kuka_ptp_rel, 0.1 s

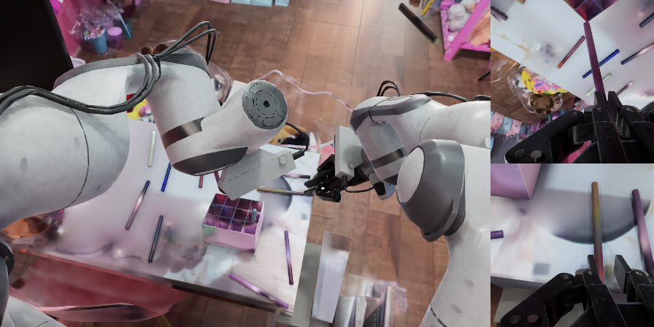R joints -11 40 16 -108 48 130 47, 589 -70 30, -8 70 -70, 99 12 0, 24. L joints -13 -16 -11 -145 39 135 -97, 464 140 256, 37 38 -85, -71 71 1, 9. Camera -89 -66 969, 60 15 -79, 24 -97 0

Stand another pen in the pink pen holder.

R: GRIP(23.5)
L: PTP_REL {A1 0.08, A2 1.41, A3 -0.26, A4 0.45, A5 0.52, A6 -0.35, A7 -0.11}
L: GRIP(0.4)
